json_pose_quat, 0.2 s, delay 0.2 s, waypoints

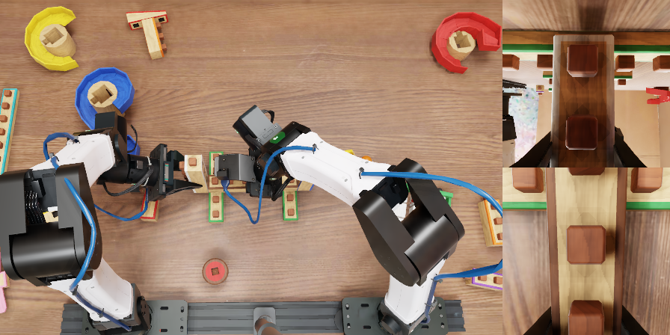R 274 20 33, 0 24 -97, 100 1 0, 31. L 272 138 81, 2 -86 -50, 100 2 0, 31. Camera 26 42 910, 31 -2 -95, -1 -100 2
{"right": {"position": [0.274, 0.020, 0.033], "rotation": [0.085, -0.697, -0.707, -0.085], "gripper": 0.031}, "left": {"position": [0.272, 0.138, 0.081], "rotation": [0.357, 0.606, 0.619, -0.348], "gripper": 0.031}}

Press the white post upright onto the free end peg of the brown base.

{"right": {"gripper": 0.000}, "left": {"position": [0.272, 0.137, 0.081], "rotation": [0.358, 0.605, 0.620, -0.349], "gripper": 0.054}}
